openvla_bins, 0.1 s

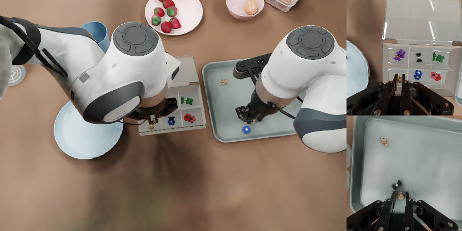R 223 7 783, 1 36 93, 96 -26 9, 27. L -54 8 761, 1 36 93, 99 -16 5, 14. Camera 750, -1 -36 -93

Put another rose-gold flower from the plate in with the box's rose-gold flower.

128 128 128 128 128 128 80 128 128 128 128 128 128 0
